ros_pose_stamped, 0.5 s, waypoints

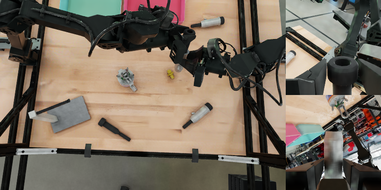R -50 -133 215, 27 92 -28, -80 38 47, 30. L -6 -139 294, 29 -92 -28, -82 -39 42, 34. Camera -309 -16 884, 20 0 -98, 4 -100 0
right_pose: {position: {x: -0.0504, y: -0.1332, z: 0.2147}, orientation: {x: -0.300, y: 0.741, z: 0.471, w: 0.372}}
right_gripper: {position: 0.0297}
left_pose: {position: {x: -0.0059, y: -0.1392, z: 0.2942}, orientation: {x: 0.734, y: -0.314, z: 0.394, w: 0.455}}
left_gripper: {position: 0.0339}

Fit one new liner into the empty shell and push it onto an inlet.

right_pose: {position: {x: -0.0486, y: -0.1331, z: 0.2164}, orientation: {x: -0.299, y: 0.741, z: 0.472, w: 0.372}}
right_gripper: {position: 0.0000}
left_pose: {position: {x: -0.0117, y: -0.1353, z: 0.2828}, orientation: {x: 0.737, y: -0.312, z: 0.391, w: 0.454}}
left_gripper: {position: 0.0000}
